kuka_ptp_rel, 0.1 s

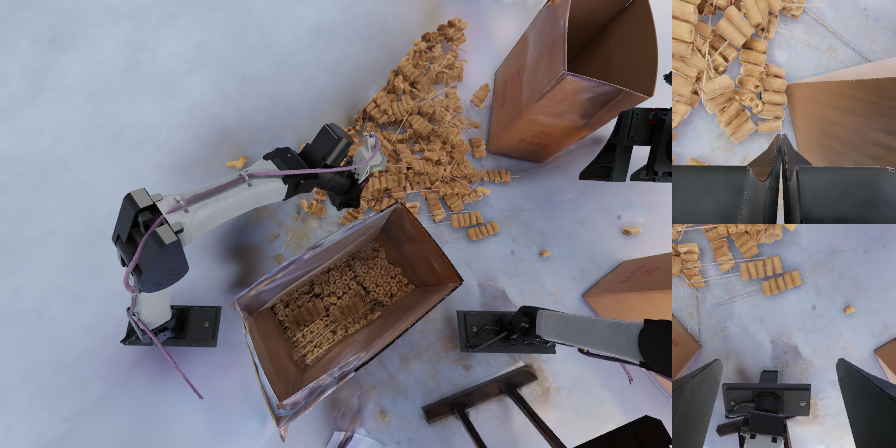R joints -11 86 111 -88 -6 -9, 274 -457 416, 46 2 -89, 0 -100 -2, 87. L joints -49 127 102 -27 27 4, 296 -40 193, 2 -71 -70, -89 -33 32, 0. Camera 53 6 830, 28 1 -96, 2 -100 -1

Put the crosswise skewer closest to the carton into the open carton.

L: PTP_REL {A1 -0.41, A2 0.89, A3 -0.81, A4 1.71, A5 -0.18, A6 -0.18}
